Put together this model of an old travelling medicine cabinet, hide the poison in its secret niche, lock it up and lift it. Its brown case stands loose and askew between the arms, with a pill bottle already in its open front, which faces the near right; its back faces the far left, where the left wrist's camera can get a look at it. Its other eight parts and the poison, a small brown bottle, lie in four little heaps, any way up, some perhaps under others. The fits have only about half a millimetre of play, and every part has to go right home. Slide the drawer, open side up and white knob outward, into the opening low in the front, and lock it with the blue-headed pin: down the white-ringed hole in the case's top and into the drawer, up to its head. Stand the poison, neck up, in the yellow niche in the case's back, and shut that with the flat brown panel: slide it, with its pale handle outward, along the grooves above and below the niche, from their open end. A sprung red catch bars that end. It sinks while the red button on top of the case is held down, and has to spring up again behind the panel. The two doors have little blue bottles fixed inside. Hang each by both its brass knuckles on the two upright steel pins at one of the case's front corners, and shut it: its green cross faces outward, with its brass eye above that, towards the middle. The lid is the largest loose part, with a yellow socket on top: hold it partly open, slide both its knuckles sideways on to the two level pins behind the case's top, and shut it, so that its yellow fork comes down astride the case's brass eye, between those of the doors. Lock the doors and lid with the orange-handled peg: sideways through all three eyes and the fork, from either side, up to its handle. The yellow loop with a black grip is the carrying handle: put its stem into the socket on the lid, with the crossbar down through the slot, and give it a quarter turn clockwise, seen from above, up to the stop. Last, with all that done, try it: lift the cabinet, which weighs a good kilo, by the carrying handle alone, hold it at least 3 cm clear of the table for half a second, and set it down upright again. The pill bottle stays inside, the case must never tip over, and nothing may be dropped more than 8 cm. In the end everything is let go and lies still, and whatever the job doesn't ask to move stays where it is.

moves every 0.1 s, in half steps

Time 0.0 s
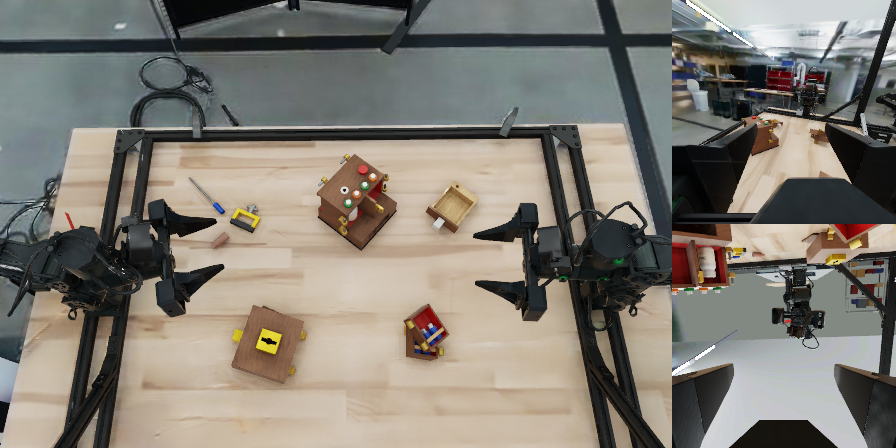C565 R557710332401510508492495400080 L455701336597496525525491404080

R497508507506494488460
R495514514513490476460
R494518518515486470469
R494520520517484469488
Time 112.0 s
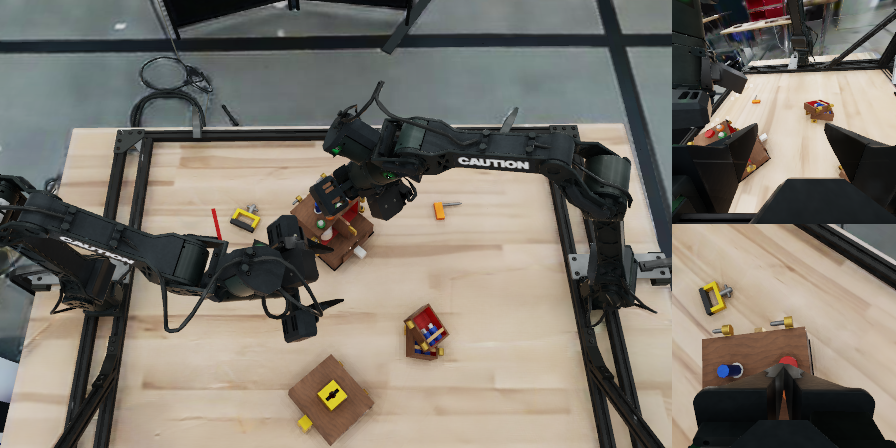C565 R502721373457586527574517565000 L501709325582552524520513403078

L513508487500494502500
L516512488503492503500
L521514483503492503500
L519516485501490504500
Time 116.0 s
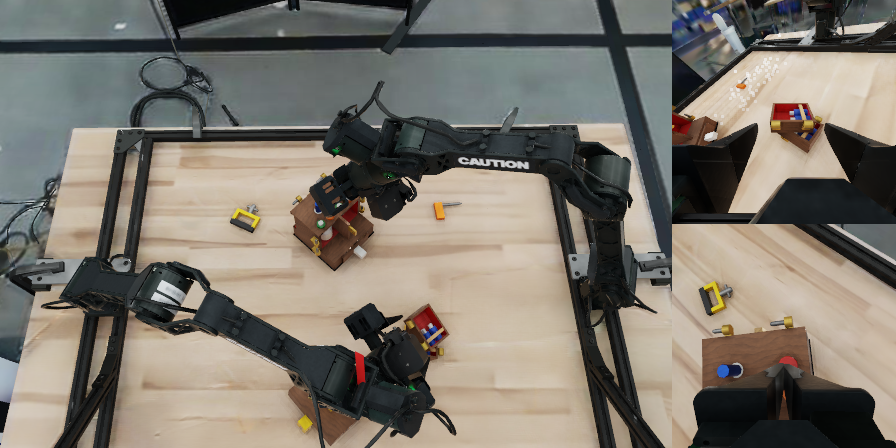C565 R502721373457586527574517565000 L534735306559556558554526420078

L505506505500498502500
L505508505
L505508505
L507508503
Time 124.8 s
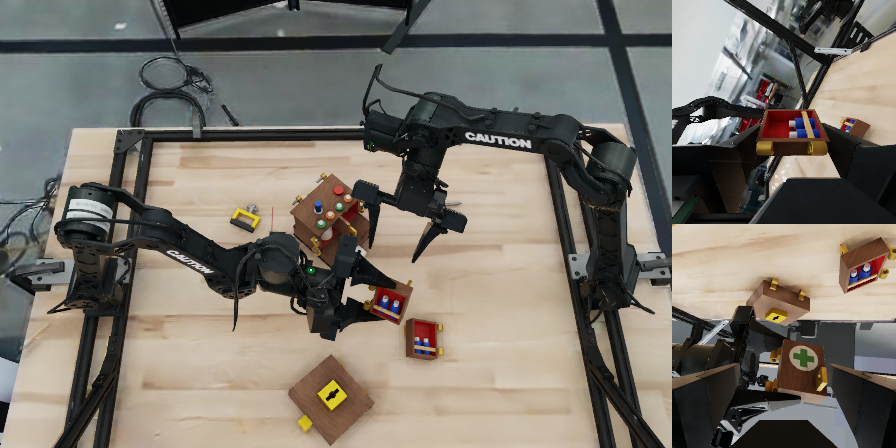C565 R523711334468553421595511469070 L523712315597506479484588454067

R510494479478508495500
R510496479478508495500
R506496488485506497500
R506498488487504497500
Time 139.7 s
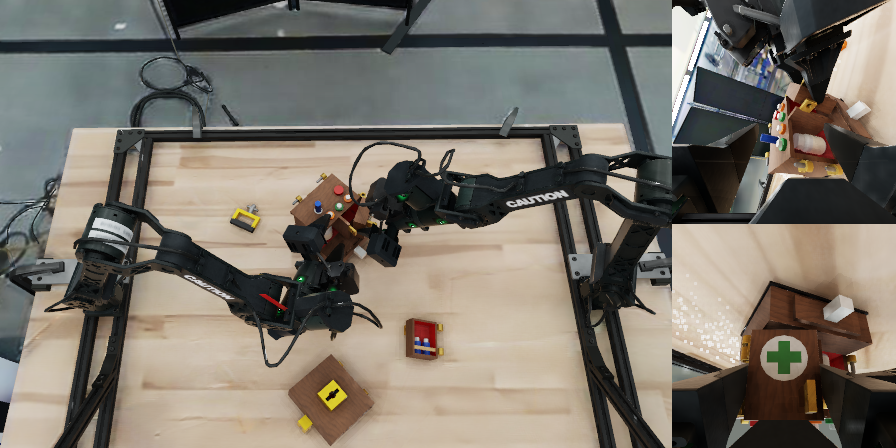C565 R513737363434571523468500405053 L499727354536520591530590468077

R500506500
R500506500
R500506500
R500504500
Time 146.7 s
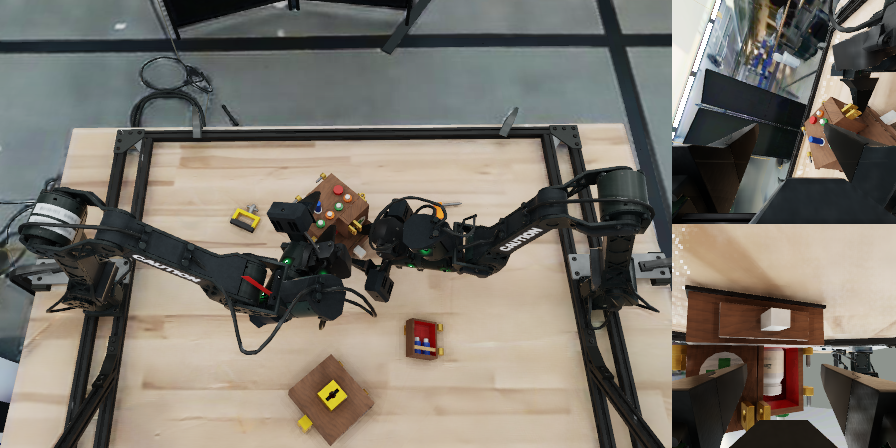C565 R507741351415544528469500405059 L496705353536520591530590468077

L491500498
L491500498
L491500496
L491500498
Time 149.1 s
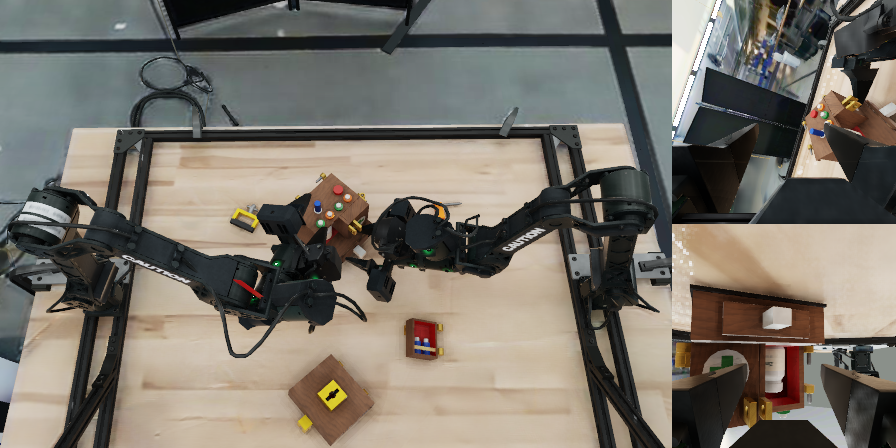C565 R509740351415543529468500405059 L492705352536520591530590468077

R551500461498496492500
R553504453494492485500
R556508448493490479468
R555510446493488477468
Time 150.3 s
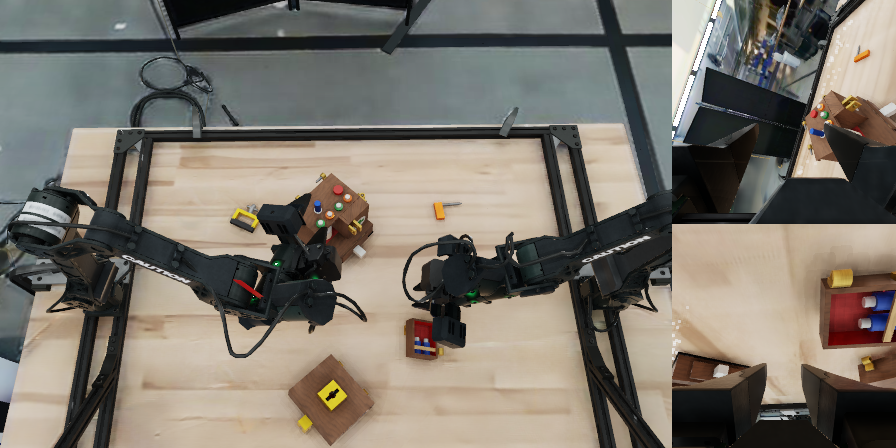C565 R536740325436576508486499401027 L492705352536520591530590468077

R538488460498490474500
R530492468497492480500
R527494477497492480500
R526490478499492478500
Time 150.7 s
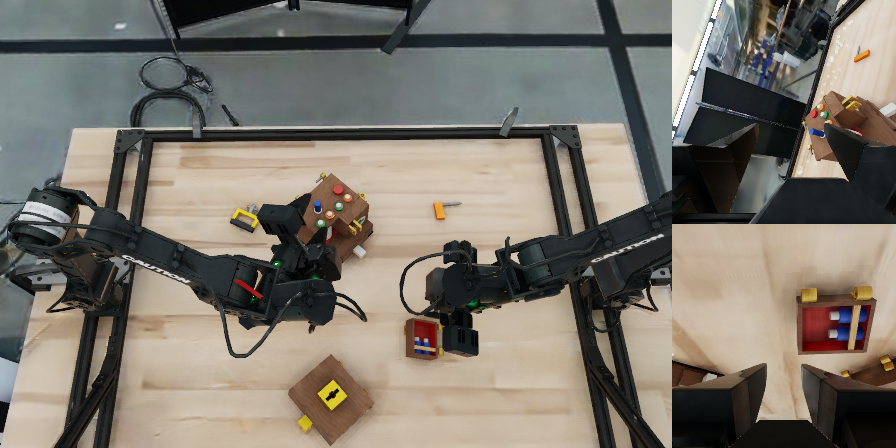C565 R542738320448585504491500400027 L492705352536520591530590468077

R527490475499492478500
R513506485499496488500
R498514492499498494500
R494518499
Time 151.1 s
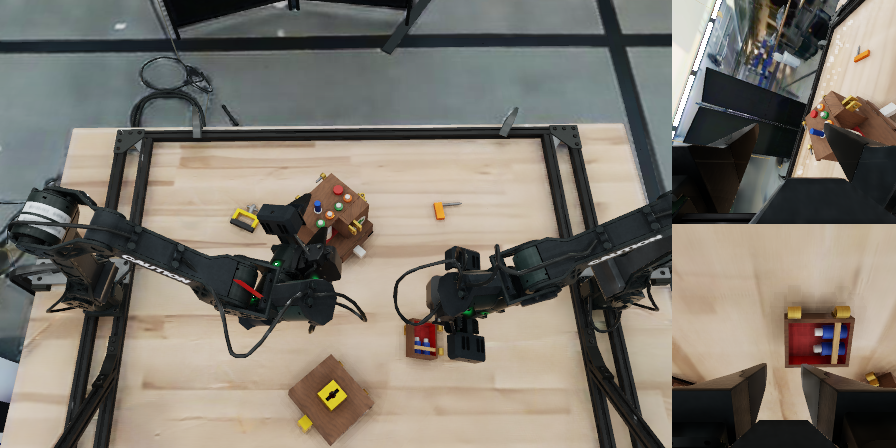C565 R544739317456590503494500400027 L492705352536520591530590468077

R496516499
R497512497
R499512496501498498500
R500512498
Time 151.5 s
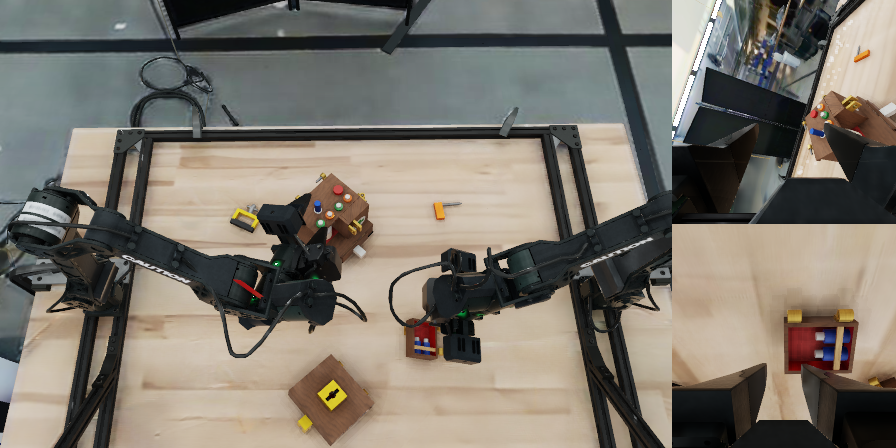C565 R543741317456590503494500400027 L492705352536520591530590468077

R498512499
R496508499
R500506498
hold
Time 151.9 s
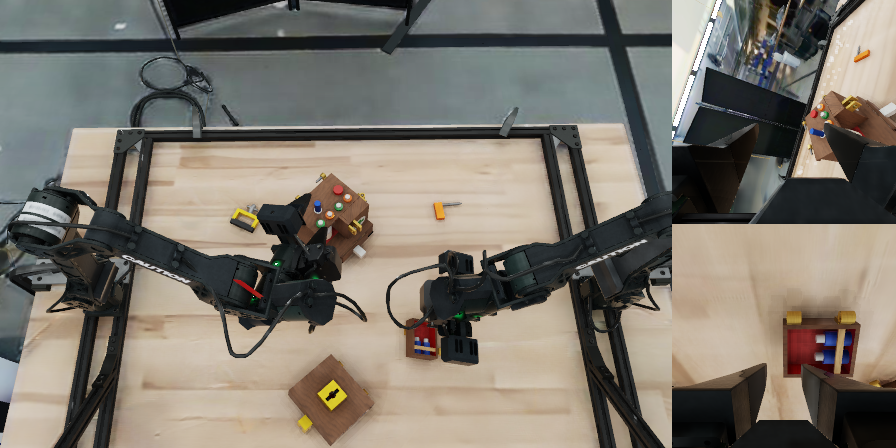C565 R542742317456590503494500400027 L492705352536520591530590468077

hold
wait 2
R494516499
R485528499
R485530499
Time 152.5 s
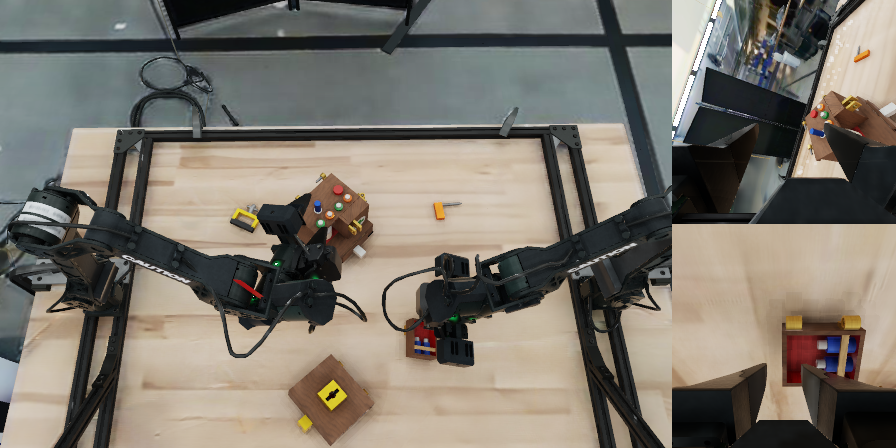C565 R541746317457590503494500400027 L492705352536520591530590468077

R485526499
R490522500
R494516499
R496508501
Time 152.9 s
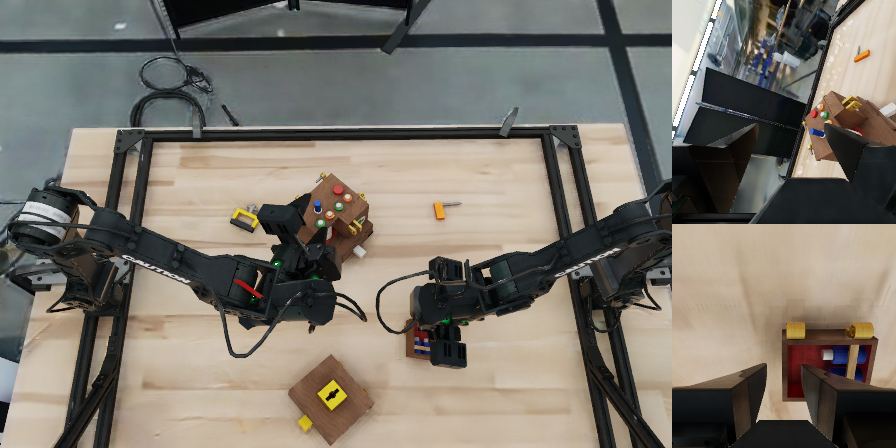C565 R539750317457590503494500400027 L492705352536520591530590468077

R498506500
R498502499500500498473
R500500498500500498473
R500500498500500500485
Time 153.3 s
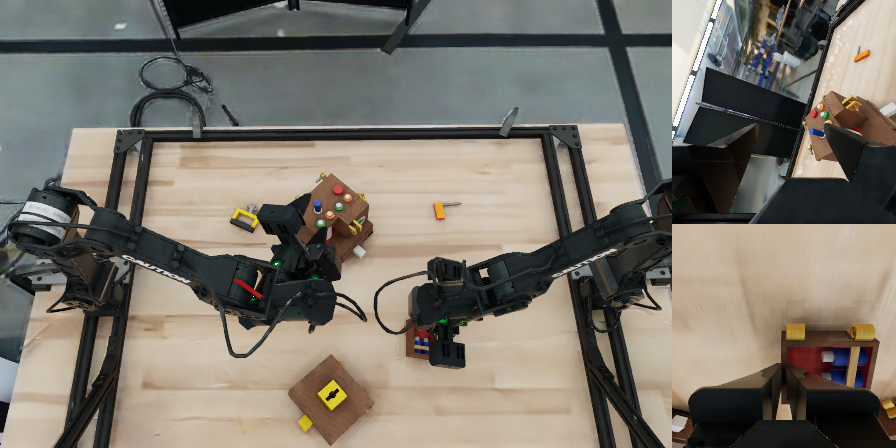C565 R539750317458591503495500400004 L492705352536520591530590468077

hold
hold
hold
R500494500
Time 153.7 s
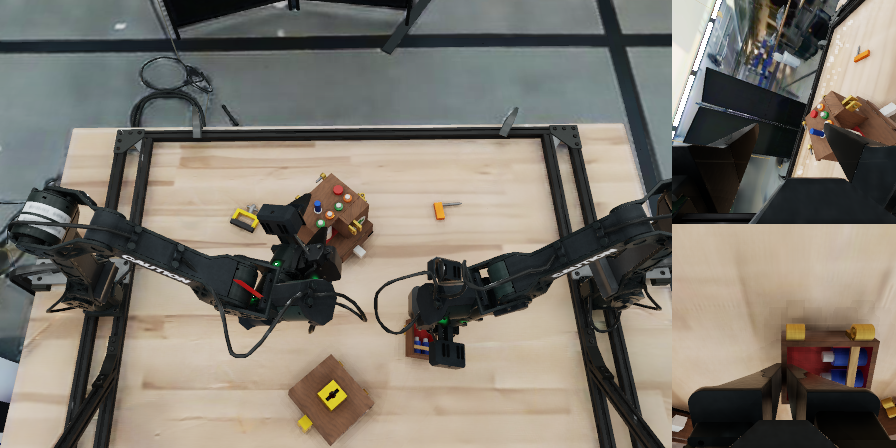C565 R539750317457590503495500400004 L492705352536520591530590468077

R500488500
R500474500
R500462500
R500450500
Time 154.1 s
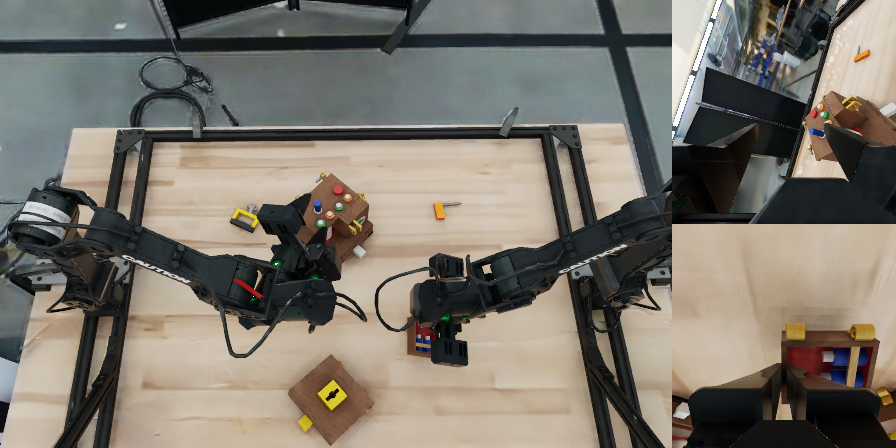C565 R539745317458591503495501400004 L492705352536520591530590468077

R500444500
R500464500
R500488500
hold
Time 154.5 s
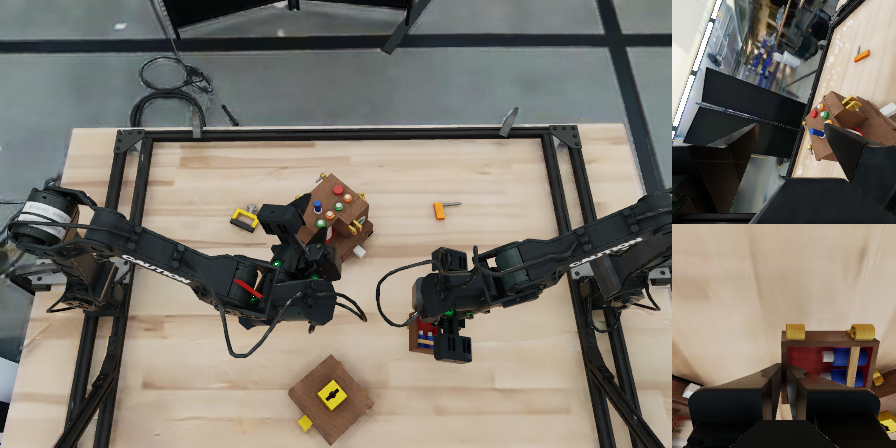C565 R539739317458591503495501400004 L492705352536520591530590468077

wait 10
R505490503503492505498
R508478506507486511498
R509480504507486511498
R509480504509484510498
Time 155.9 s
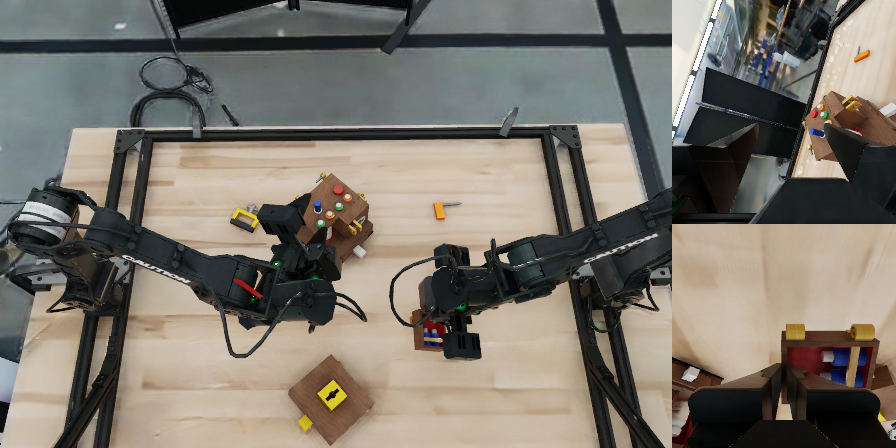C565 R540736317452588502503504400004 L492705352536520591530590468077

R510476506509482512498
R510472508509478514498
R510474508510478516498
R510474506512478516498
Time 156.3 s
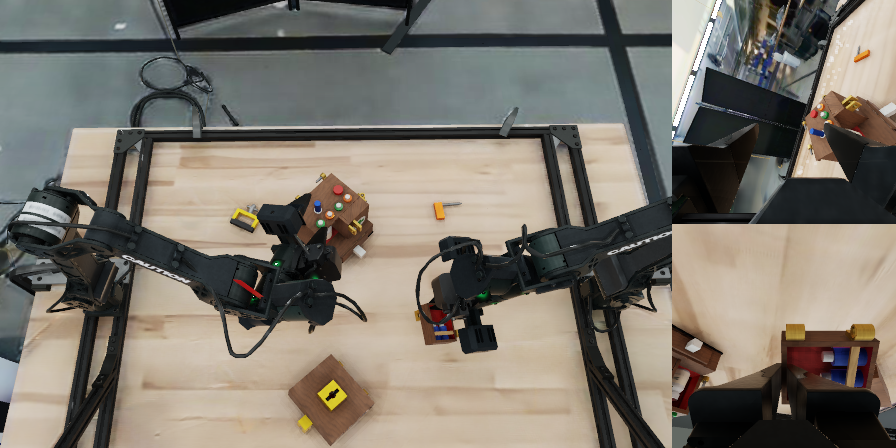C565 R542730319443582500516511402004 L492705352536520591530590468077

R507476504509480514498
R506476507509478514498
R508474506512476516498
R505478505509480514498
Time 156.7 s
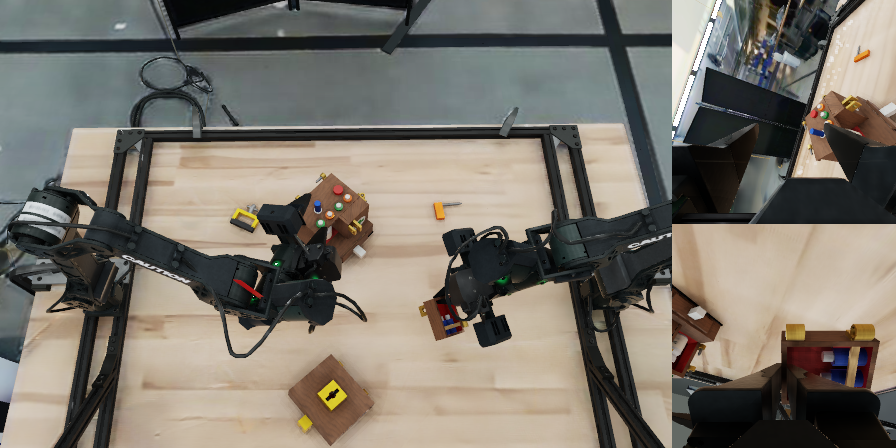C565 R543725320435576496530521407004 L492705352536520591530590468077

R505478505510478516498 L508500492490500494493
R504476507512476518498 L519502483481500488493
R503482503509480514498 L515502486483500490500
R503484503509482512498 L515504486481500490500
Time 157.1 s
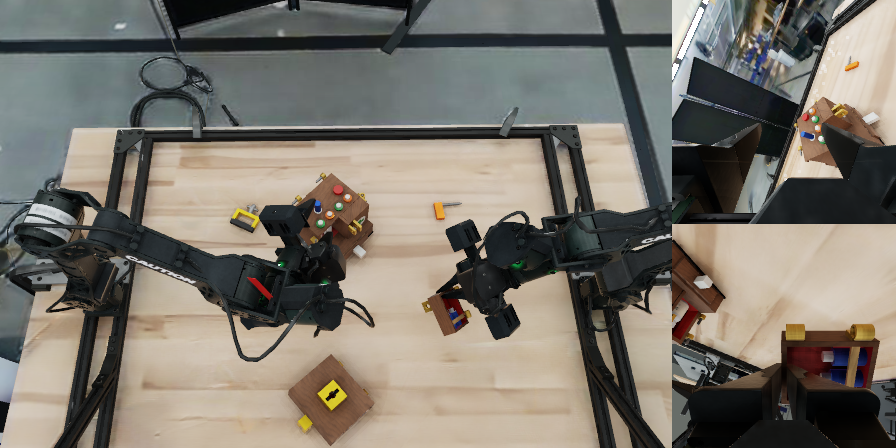C565 R544721321428569491540530413004 L495705349537527589536584459071

R503482503509480512498 L518502481478500487500
R501482506509480514498 L520502481478500485500
R499484504509480514498 L519504483478500487500
R499482504510478516498 L523504482476500485500
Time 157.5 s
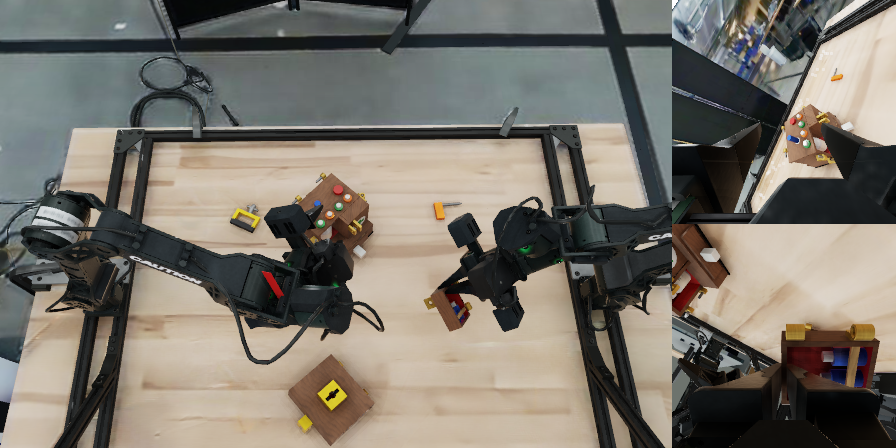C565 R543717322424563485548539421004 L498705346539537584544573448071

R499484504509480514498 L518504481478498487500
R499486504509480514498 L518504481478498487500
R497486503510478516498 L522502480476500485500
R497488503509478514498 L520502481478500485500
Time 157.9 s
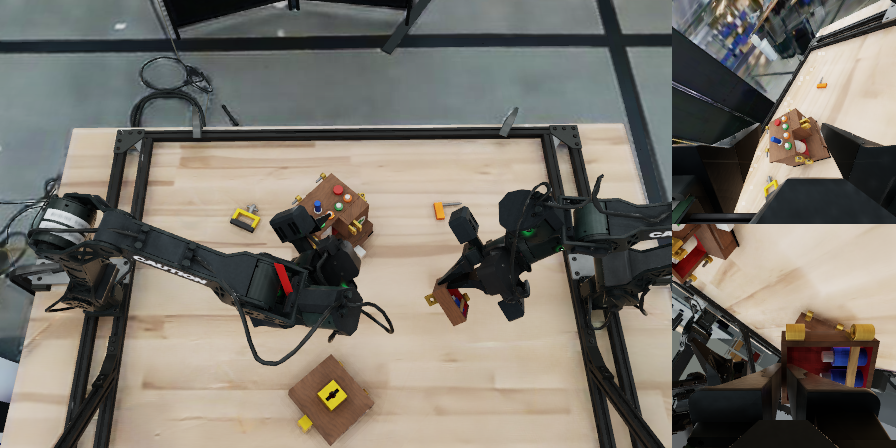C565 R543714323420556477554549432004 L502706342542546578551559438071

R495488503511478514498 L519502483478498485500
R493488504510478516498 L522502480476498483500
R493490504509480514498 L521504483478500485500
R492492502509480514498 L520502481478500485500
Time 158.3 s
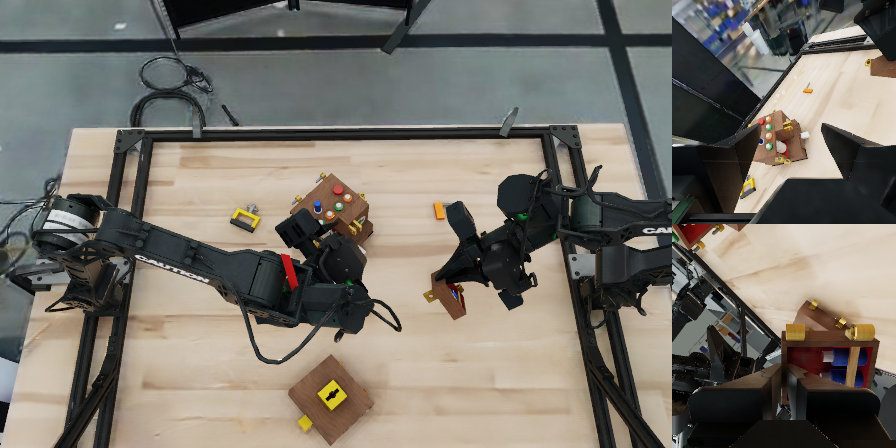C565 R541712324419550469558559444004 L506707338546553571558543430071

R492492502510478516498 L520504481476500485500
R493492504509480514498 L518502481478500487500
R491494504511478514498 L518504481478500487500
R486492503512478516498 L522502480476498485500
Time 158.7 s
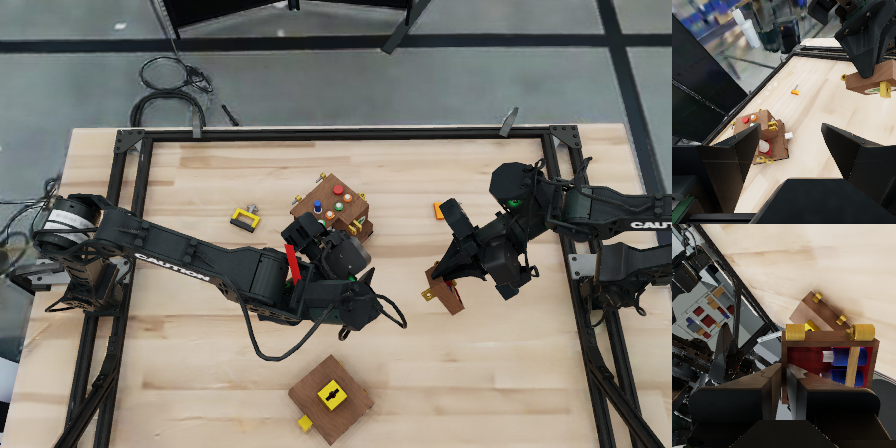C565 R539711325420544460559568457004 L510707334551559563562526426071

R488494503509480514498 L520500481478498485500
R486494503509480514498 L520502481478498485500
R486496503509478514498 L522504480476500485500
R486496503509478514498 L520502481478500487500
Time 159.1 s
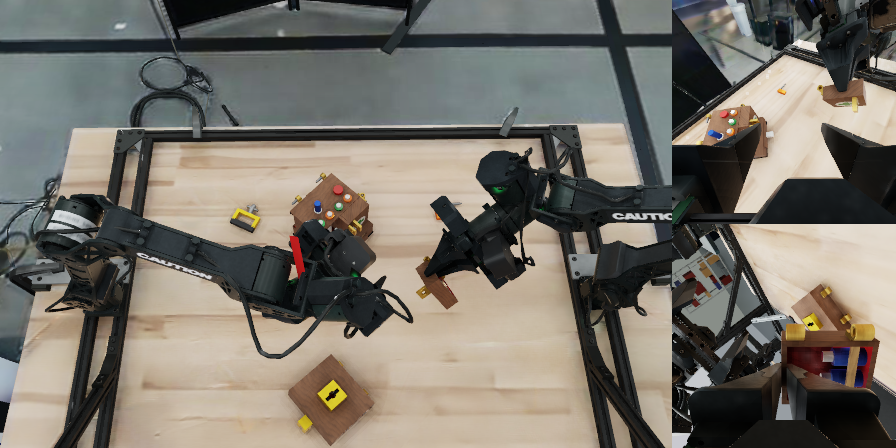C565 R537710325422539451557577470004 L514708331556563554565507424071

R486496501509480514498 L519502483478500487500
R486498501509480514498 L519502483480500486500
R486500503509482514498 L519502483480500486500
R490500500506486509498 L512502489486498491500
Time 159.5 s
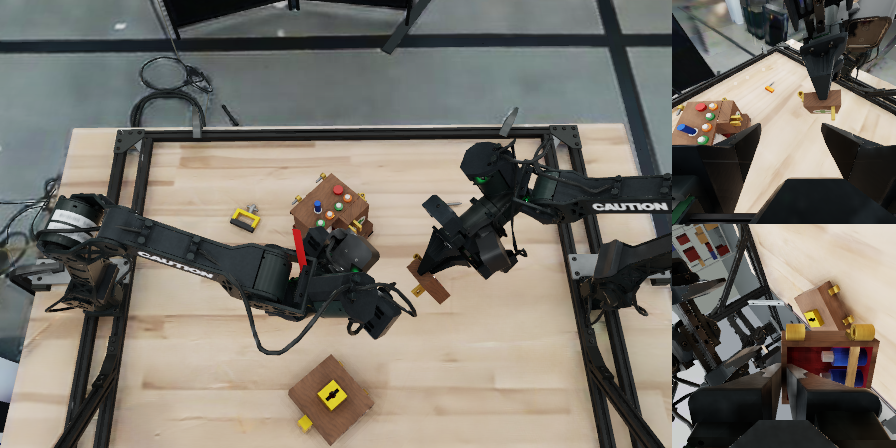C565 R534709326425535443552583482004 L517708327562564546565491425071

R490498500504488507498 L510502491488498493500
R490500502504488509498 L512502489488500493500
R490500502506488509498 L514504489486500491500
R492500500506488509498 L512504491486500493500
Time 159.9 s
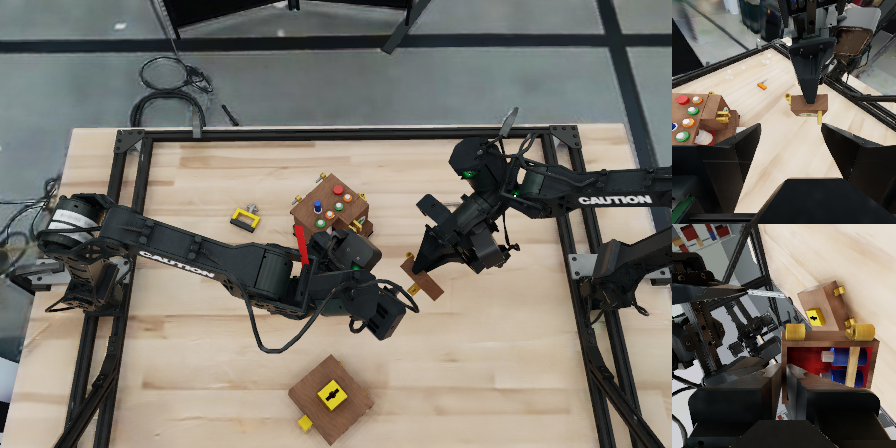C565 R532709326428533438549586489004 L520709325565564540565481426071

R492500500506488507498 L510504491488500493500
R494500499503492505498 L507502494493500496500
R496500501503494503498 L508504498
R496502501501496504498 L508504500498500499500
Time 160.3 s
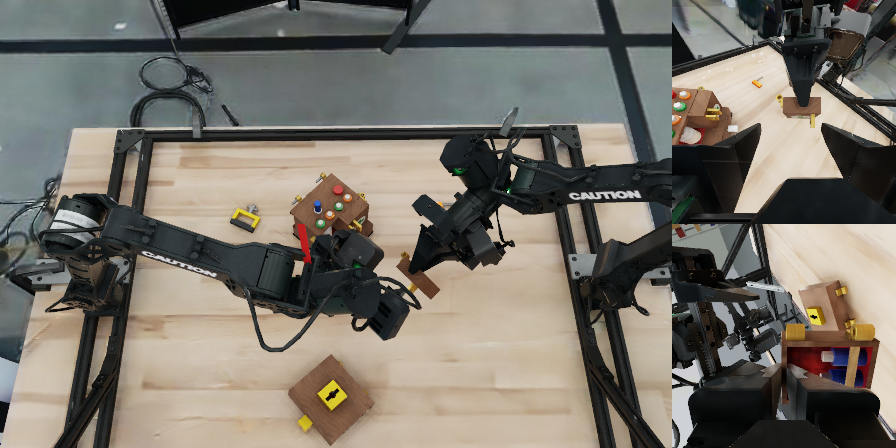C565 R531709326431532435546588493004 L521709324567564538564475428071

R496500499501496504498 L508506500
R496502499503494503498 L508508500498500499500
R496500501503494503498 L506508501498500499500
R496500501503496503498 L507506503
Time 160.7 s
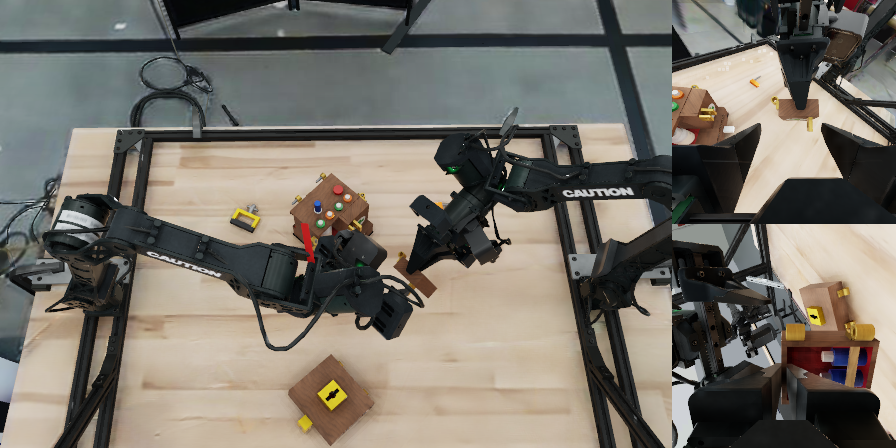C565 R530709326432531433544590496004 L523710324568564536564473428071

R496502499500496502498 L506508501498500499500
R496500499500496502498 L508506500
R496500499503494503498 L508506500496500499500
R496500501503494503498 L508506500
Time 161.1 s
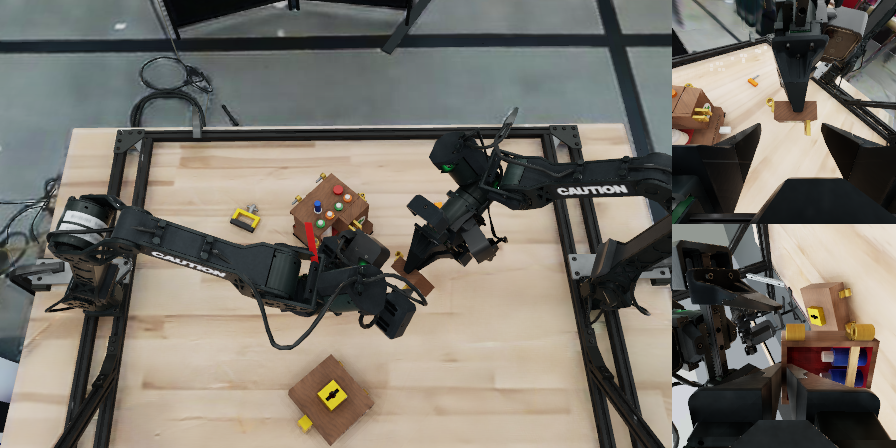C565 R529709326434531432543590499004 L524711324568564535564472428071

R496500501503496503498 L509506502497498497500
R496500499501496504498 L506504501
L502504500
hold
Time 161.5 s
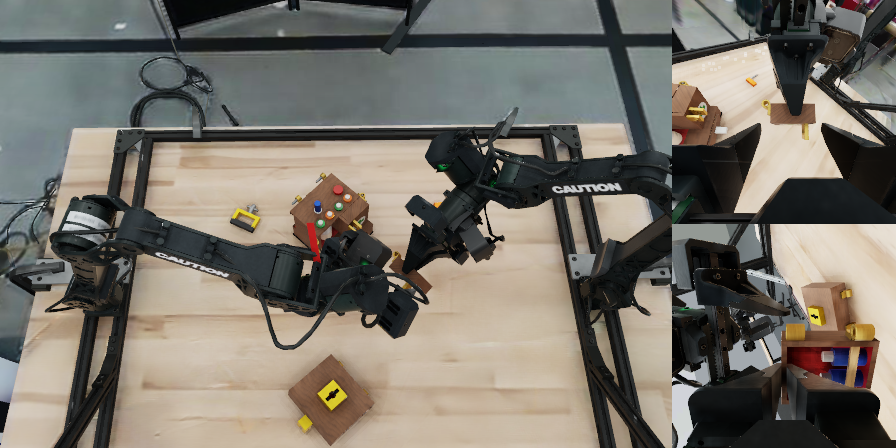C565 R528710326434530431541591500004 L525712325569564535564470429071

hold
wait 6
L507504503
L511510502500502500500
L513508503
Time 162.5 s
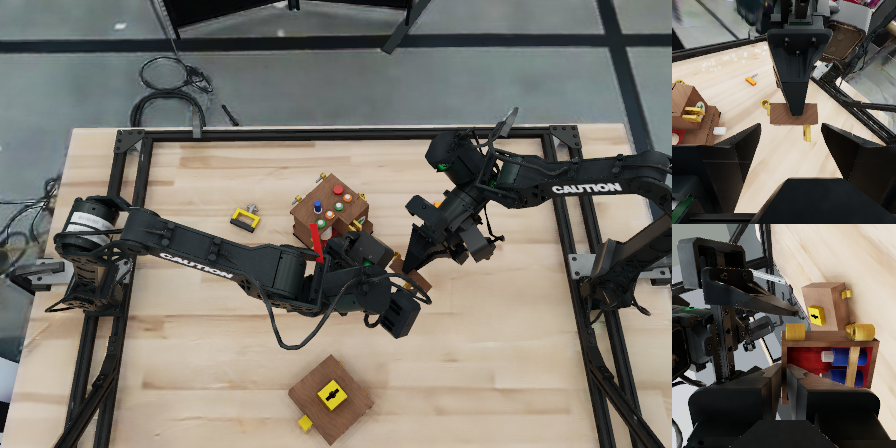C565 R528710326434530431541591500004 L527714325569564535564470429071

L511508504
L509508502
L509506502
L508504500
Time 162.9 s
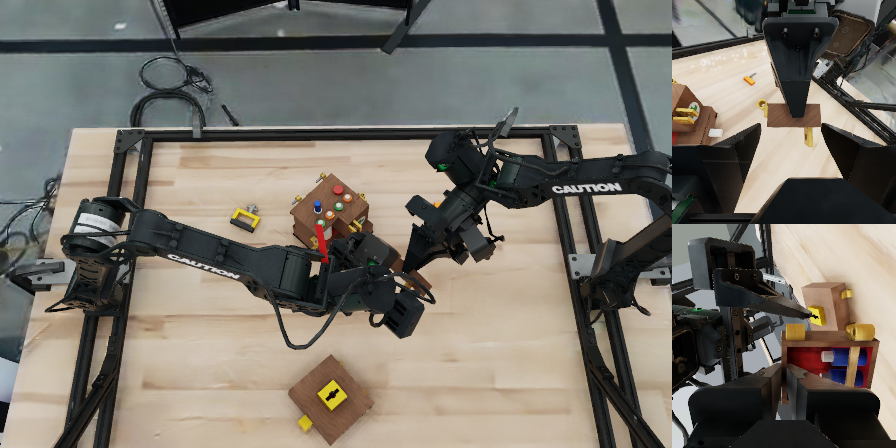C565 R528710326434530431541591500004 L528715325569564535564470429071

L507502503
L507504503
L507502503
L507502503
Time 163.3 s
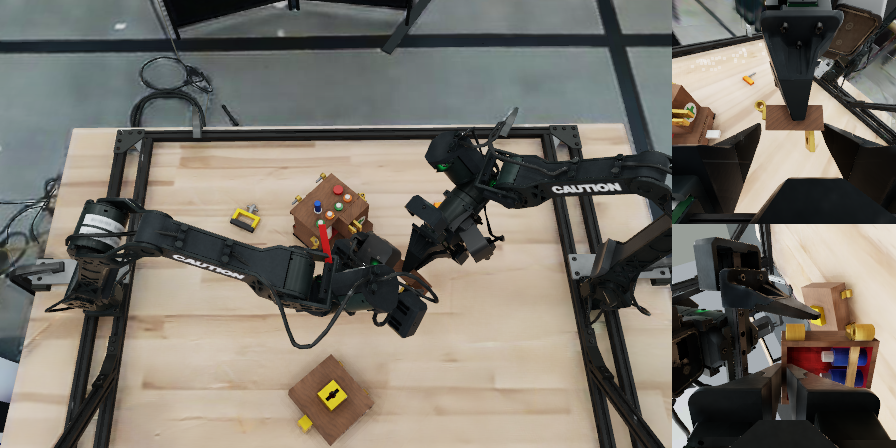C565 R528710326434530431541591500004 L529717326569564535564470429071

L509502502
L507504503
L507504504
L507506504
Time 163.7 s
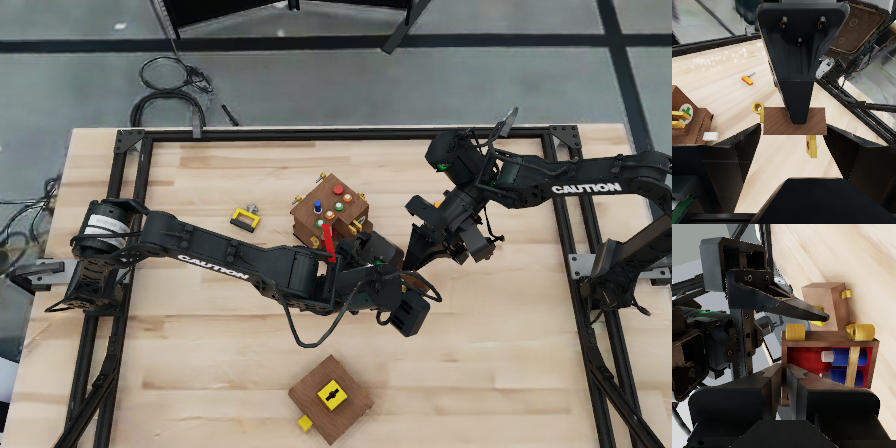C565 R528710326434530431541591500004 L531718326569564535564470429071

L507504503
L504504501
L504500499
L504500501
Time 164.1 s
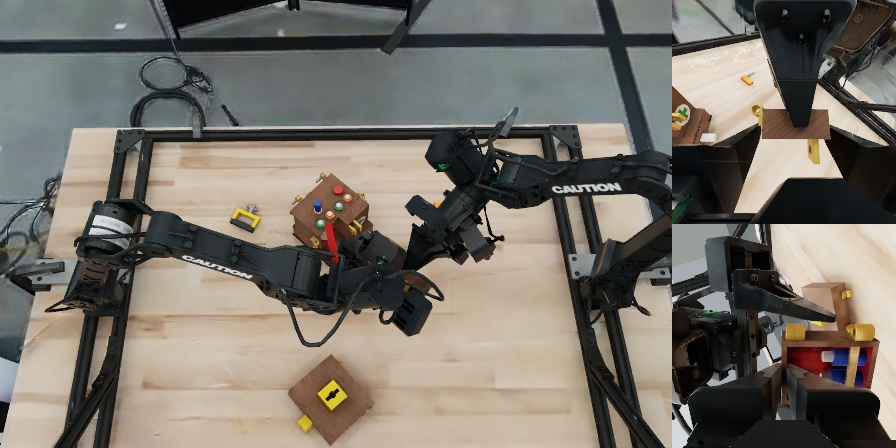C565 R528710326434530431541591500004 L531719327569564535564470429071

L502498501500502500460
L500498500500502500460
L500500500500500500460
L500498502500500500460
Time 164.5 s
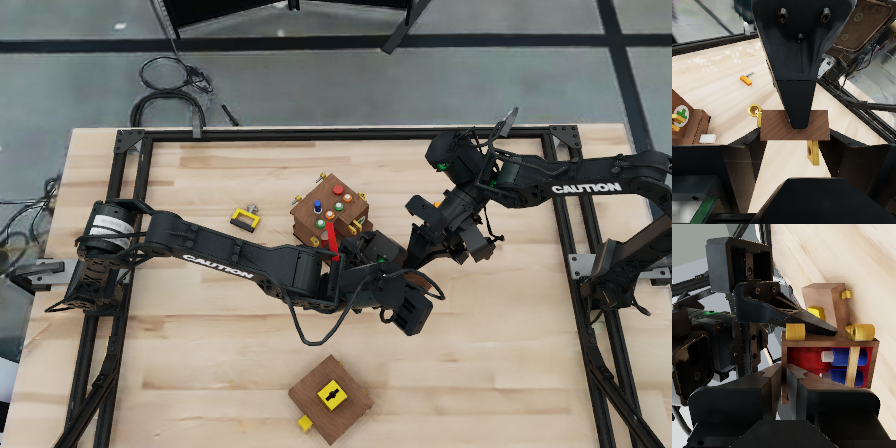C565 R528710327434530431541591500004 L532719327569564534563470429053

L500500500500500500460
L502498500502500500460
hold
hold
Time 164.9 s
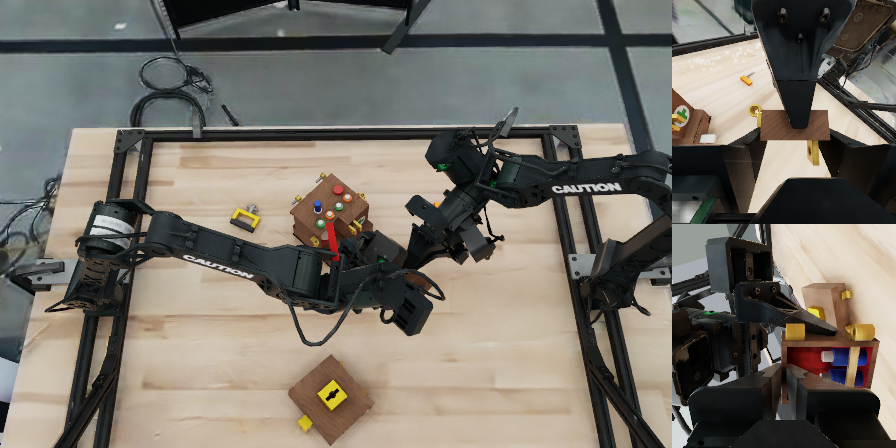C565 R528710327434530431541591500004 L532719327569564535564470429053

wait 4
R500500500500500500514
R500498500500500500512
R500500500500500500509
hold
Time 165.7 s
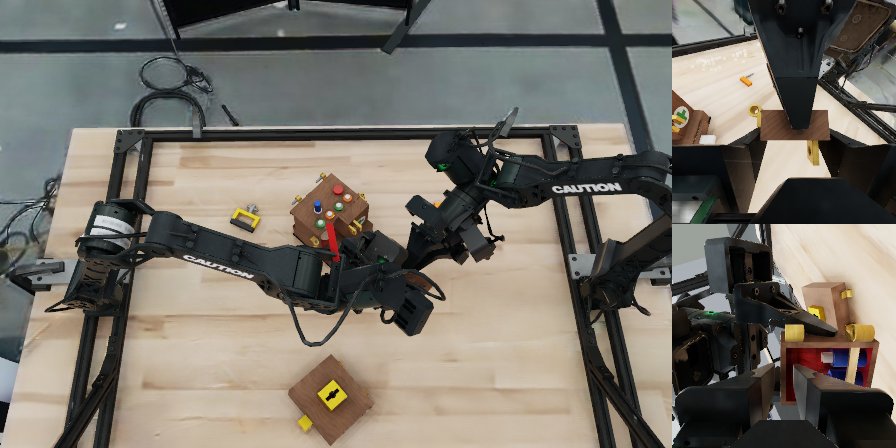C565 R528710326434530431541591500014 L532718327569564535563470429053

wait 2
R508498508
R516494517
R516494517
R516494517
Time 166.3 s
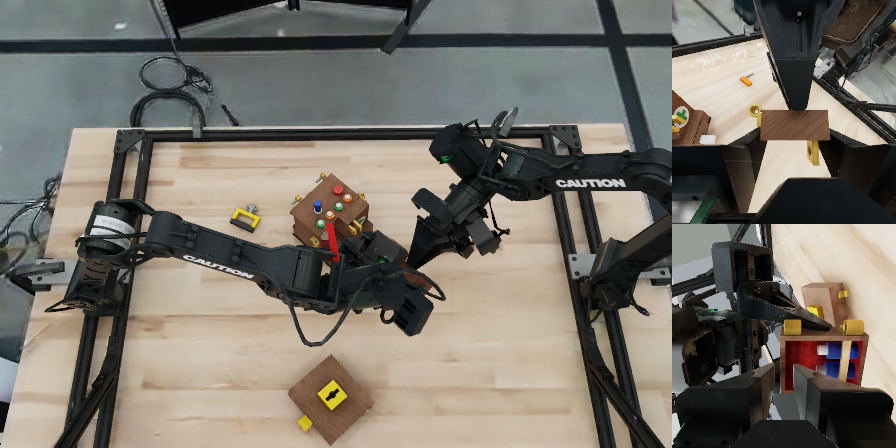C565 R531709329434530431541591500014 L532718327569564535563470429053

R517492519
R520490522
R516494515
R508496506 L489506507497494505490
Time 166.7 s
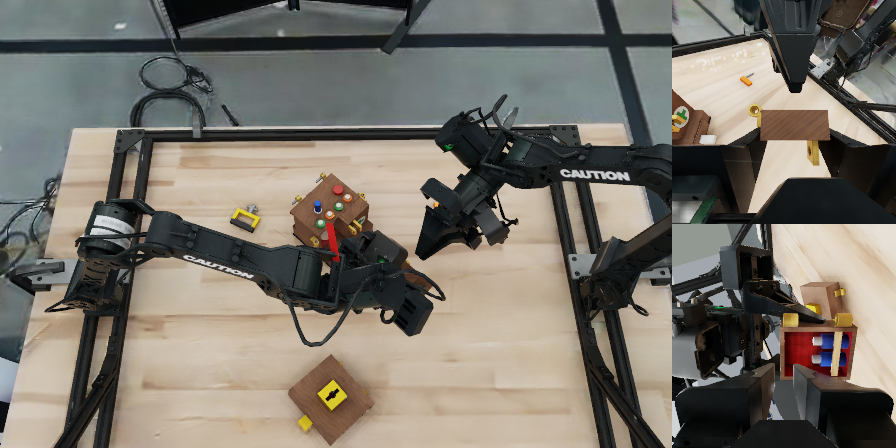C565 R534707333434529431541591500014 L532719327568564535564471429053

L480512511496486507490
L478512511496484509490
L480510511496484507490
L478512511496486509490
